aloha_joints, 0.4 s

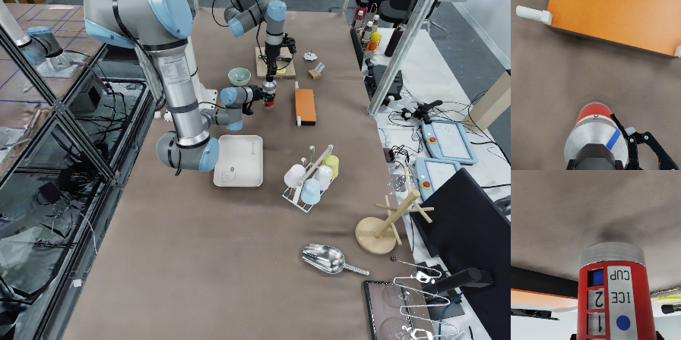R joints 14 -60 80 -10 66 -156, 423 5 105, 61 67 -43, -74 68 0, 68. L joints -33 -146 -96 -70 -115 281, 422 4 212, -4 -2 -100, 21 -98 1, 38. Camera 413 -1138 1000, -3 58 -81, 100 6 0
[-0.573, -2.549, -1.672, -1.220, -1.999, 4.910, 0.43, 0.252, -1.054, 1.403, -0.176, 1.157, -2.725, 0.77]

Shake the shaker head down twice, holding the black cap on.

[-0.557, -2.524, -1.674, -1.245, -1.989, 4.899, 0.00, 0.239, -1.040, 1.368, -0.148, 1.143, -2.729, 0.32]
